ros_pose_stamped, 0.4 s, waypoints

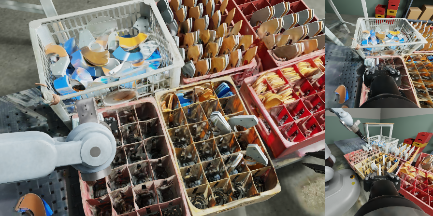R 325 -394 260, 45 69 -57, 84 -54 0, 30. L 482 152 229, 57 9 -81, 16 -99 0, 18. Camera 114 0 987, 47 -3 -88, -6 -100 0
right_pose: {position: {x: 0.3254, y: -0.3941, z: 0.2601}, orientation: {x: -0.778, y: -0.423, z: -0.407, w: 0.222}}
right_gripper: {position: 0.0299}
left_pose: {position: {x: 0.4825, y: 0.1516, z: 0.2286}, orientation: {x: -0.949, y: -0.077, z: -0.303, w: 0.025}}
left_gripper: {position: 0.0183}

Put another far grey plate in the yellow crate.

right_pose: {position: {x: 0.3252, y: -0.3941, z: 0.2600}, orientation: {x: -0.778, y: -0.423, z: -0.408, w: 0.222}}
right_gripper: {position: 0.0305}
left_pose: {position: {x: 0.4818, y: 0.1672, z: 0.2215}, orientation: {x: -0.950, y: -0.090, z: -0.299, w: 0.029}}
left_gripper: {position: 0.0167}
